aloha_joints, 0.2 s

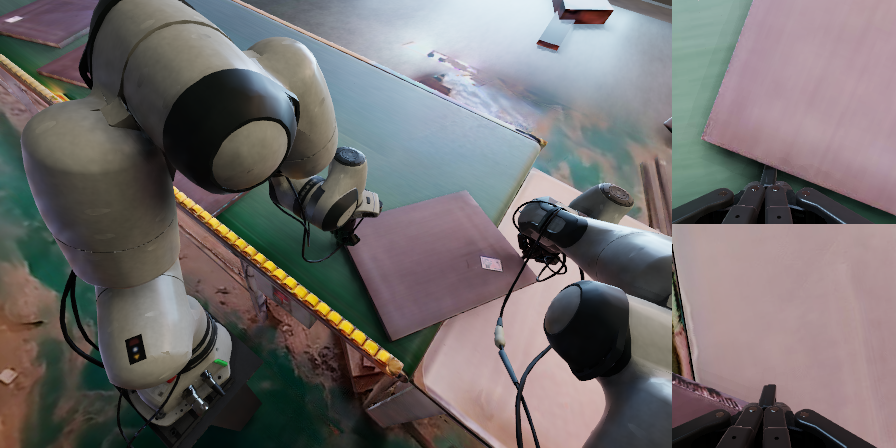R joints 6 54 -4 -75 5 138 12, 783 -255 18, 16 1 -99, -21 -98 -4, 1. L joints -28 13 16 -148 -16 164 11, 451 222 16, 7 -3 -100, -17 -98 1, 0. Camera -3 1 788, 52 28 -81, 59 -80 10
[-0.487, 0.224, 0.276, -2.589, -0.271, 2.865, 0.199, 0.00, 0.109, 0.935, -0.070, -1.312, 0.083, 2.402, 0.216, 0.01]

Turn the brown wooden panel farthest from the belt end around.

[-0.436, 0.335, 0.289, -2.421, -0.271, 2.796, 0.215, 0.00, 0.101, 0.769, -0.062, -1.579, 0.067, 2.410, 0.135, 0.00]
